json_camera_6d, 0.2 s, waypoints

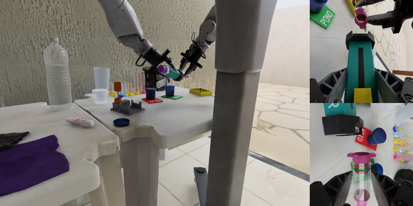R 146 -156 976, -52 79 33, -59 -61 53, 28. L 80 -135 855, 73 61 29, 68 -61 -42, 40. Camera 254, -1 -96 -27
{"right": {"position": [0.146, -0.156, 0.976], "rotation": [-0.617, -0.081, -0.783, -0.590, -0.610, 0.528], "gripper": 0.028}, "left": {"position": [0.080, -0.135, 0.855], "rotation": [0.077, -0.503, 0.861, 0.677, -0.608, -0.415], "gripper": 0.040}}

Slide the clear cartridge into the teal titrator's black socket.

{"right": {"position": [0.137, -0.188, 0.986], "rotation": [-0.579, -0.110, -0.808, -0.548, -0.682, 0.485], "gripper": 0.000}, "left": {"position": [0.112, -0.146, 0.866], "rotation": [0.047, -0.415, 0.908, 0.631, -0.693, -0.349], "gripper": 0.000}}
